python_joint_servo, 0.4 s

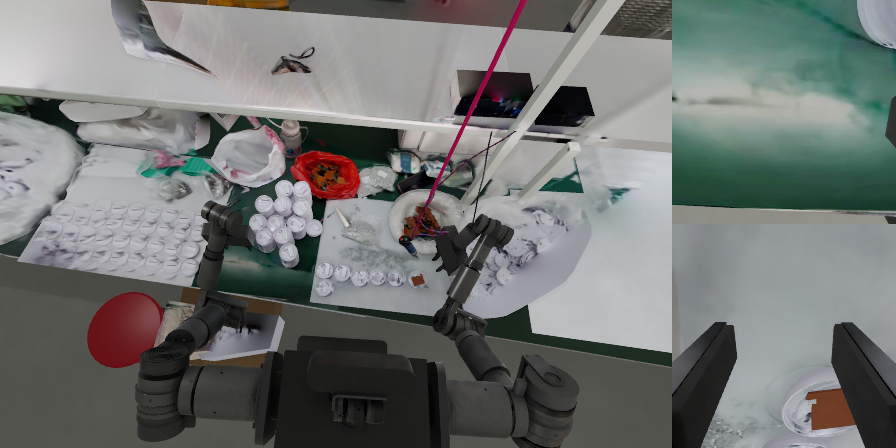R joints 133 -98 -65 -81 -19 128 53, 446 -320 45, -13 17 -98, -96 -25 8, 36. L joints -115 -88 106 -111 -14 133 -22, 451 408 95, 0 -2 -100, -1 -100 2, 80. Camera 38 39 1289, 40 2 -92, 6 -100 1
right.servo_j([2.317, -1.717, -1.134, -1.421, -0.330, 2.231, 0.927])
right.gripper.move(0.036)
left.servo_j([-2.007, -1.529, 1.848, -1.934, -0.237, 2.329, -0.389])
left.gripper.move(0.080)

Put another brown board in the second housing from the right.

right.servo_j([2.474, -1.761, -1.010, -1.247, -0.428, 2.099, 0.774])
